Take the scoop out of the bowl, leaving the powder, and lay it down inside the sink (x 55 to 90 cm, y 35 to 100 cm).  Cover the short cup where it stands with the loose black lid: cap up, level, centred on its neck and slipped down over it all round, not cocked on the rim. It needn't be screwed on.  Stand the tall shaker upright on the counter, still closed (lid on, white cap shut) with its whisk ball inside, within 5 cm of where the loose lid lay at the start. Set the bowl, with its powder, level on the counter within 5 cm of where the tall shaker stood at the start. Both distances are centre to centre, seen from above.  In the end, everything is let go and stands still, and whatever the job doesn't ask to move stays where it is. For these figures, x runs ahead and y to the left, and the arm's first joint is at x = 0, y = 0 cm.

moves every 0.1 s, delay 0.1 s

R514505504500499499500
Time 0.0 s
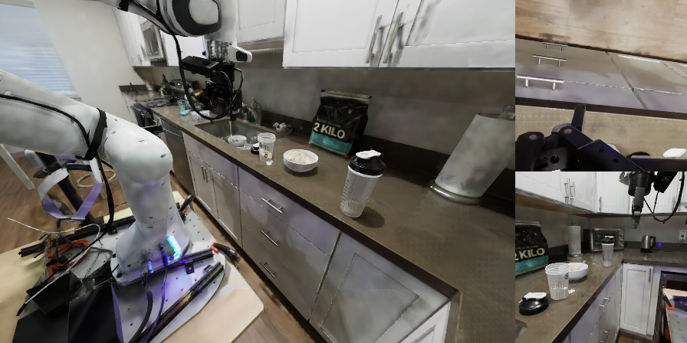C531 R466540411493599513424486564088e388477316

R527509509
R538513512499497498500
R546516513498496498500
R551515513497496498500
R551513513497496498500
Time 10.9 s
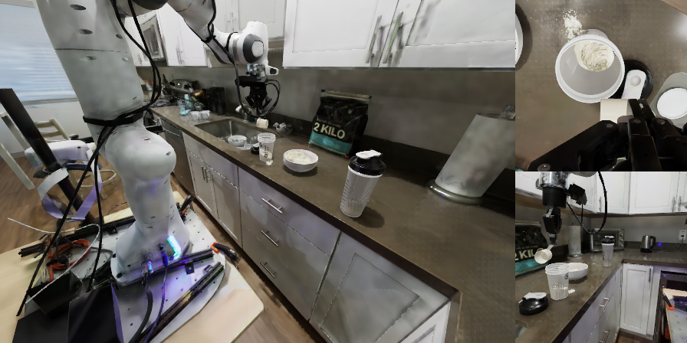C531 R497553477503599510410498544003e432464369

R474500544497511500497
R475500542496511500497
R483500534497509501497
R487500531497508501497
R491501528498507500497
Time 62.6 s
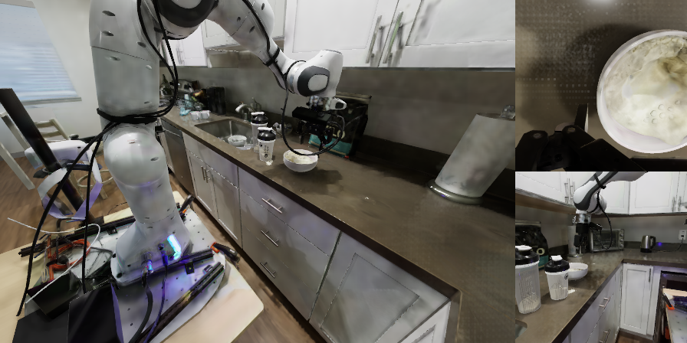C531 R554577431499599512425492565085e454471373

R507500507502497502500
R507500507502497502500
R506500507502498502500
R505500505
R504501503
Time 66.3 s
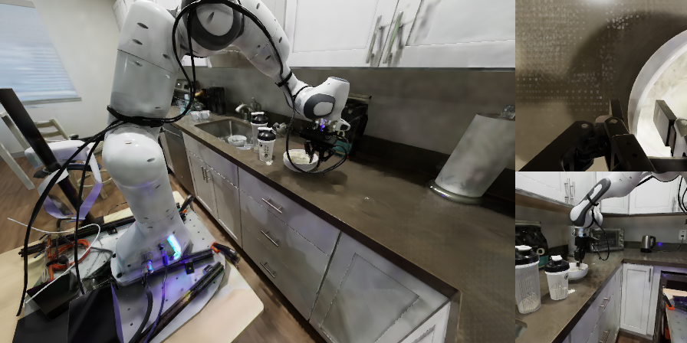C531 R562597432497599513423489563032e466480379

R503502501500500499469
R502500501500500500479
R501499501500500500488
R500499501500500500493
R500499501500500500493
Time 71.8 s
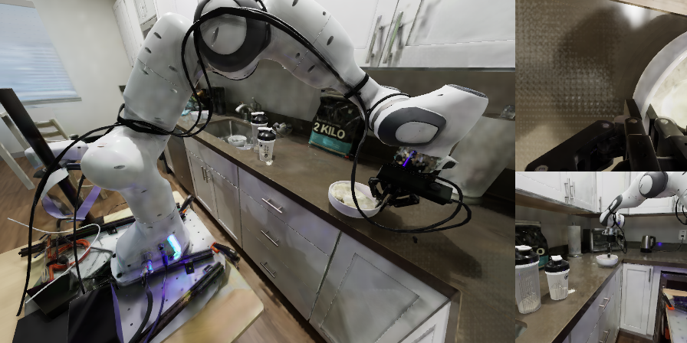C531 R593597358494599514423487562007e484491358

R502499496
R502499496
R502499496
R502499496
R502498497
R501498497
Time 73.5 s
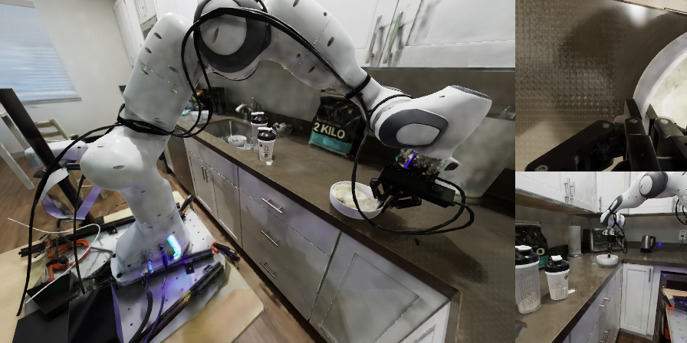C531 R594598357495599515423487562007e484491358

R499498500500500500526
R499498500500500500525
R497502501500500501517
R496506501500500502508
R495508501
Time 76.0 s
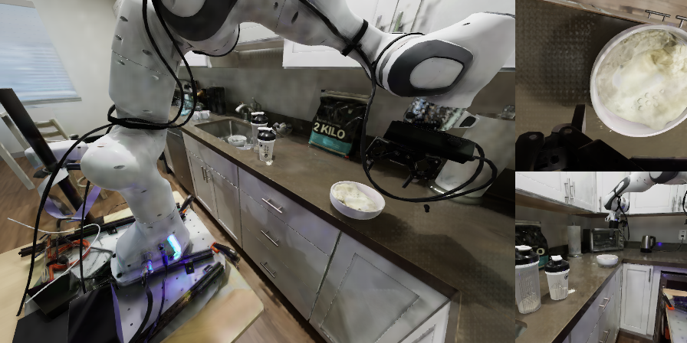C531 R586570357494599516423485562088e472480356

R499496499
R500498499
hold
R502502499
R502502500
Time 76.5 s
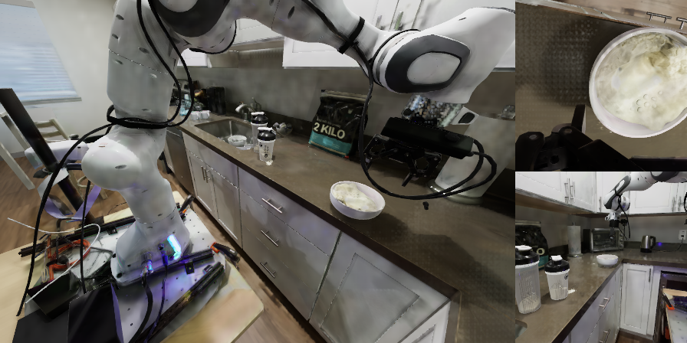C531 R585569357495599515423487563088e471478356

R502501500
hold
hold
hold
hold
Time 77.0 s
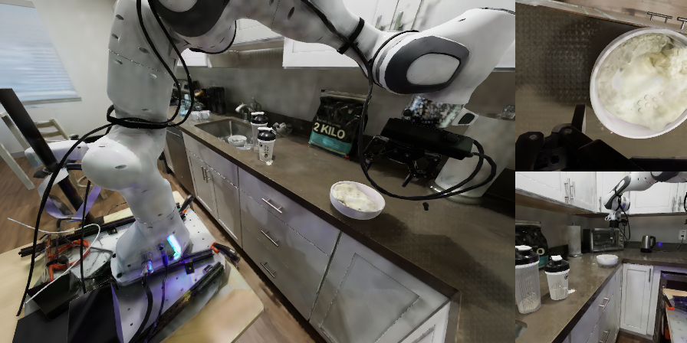C531 R585569357495599515423487563088e471478356

hold
hold
hold
hold
hold
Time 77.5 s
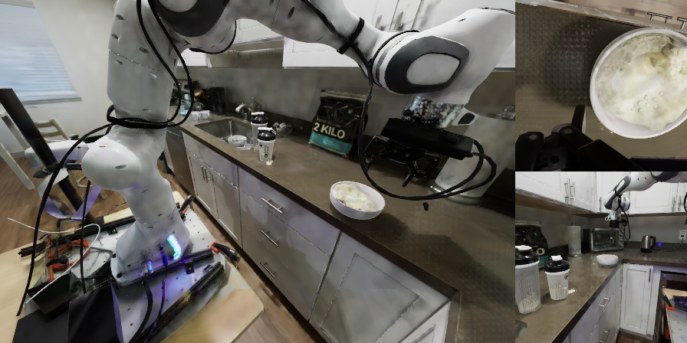C531 R585569357495599515423487563088e471478356

hold
hold
hold
hold
hold
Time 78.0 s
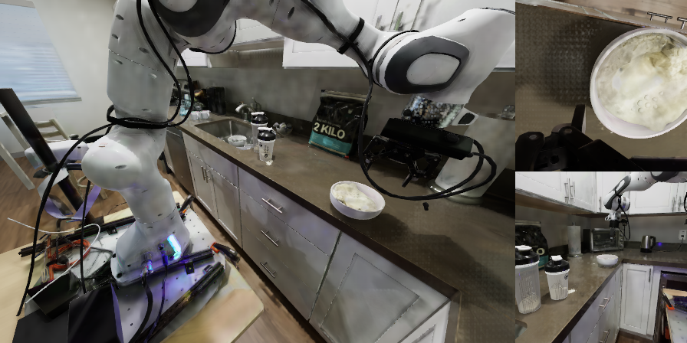C531 R585569357495599515423487563088e471478356

done
